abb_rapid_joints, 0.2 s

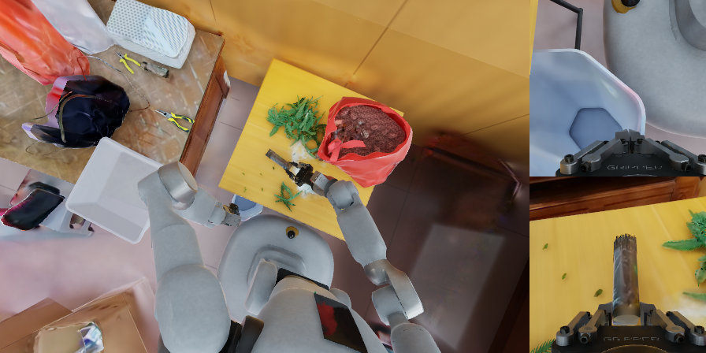R joints -50 87 -18 48 -11 -6 -33, 391 150 41, 18 69 -70, 97 -25 0, 29. L joints 30 -52 110 -66 -39 -3 -9, 126 268 -85, 2 -28 -96, -100 0 -2, 2. Camera 241 190 1271, 6 2 -100, 35 -93 0
T_ROB_R: MoveAbsJ [-50.1,87.1,-18.1,48.2,-10.8,-5.7,-32.5], vmax, fine, tool0;
T_ROB_R: g_MoveTo 28.5;
T_ROB_L: MoveAbsJ [30.4,-52.5,110.4,-66.0,-39.3,-3.0,-9.4], vmax, fine, tool0;
T_ROB_L: g_MoveTo 2.2;

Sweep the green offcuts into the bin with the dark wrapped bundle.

T_ROB_R: MoveAbsJ [-47.6,89.9,-21.4,41.7,-8.4,-3.7,-30.0], vmax, fine, tool0;
T_ROB_R: g_MoveTo 0.0;
T_ROB_L: g_MoveTo 0.0;
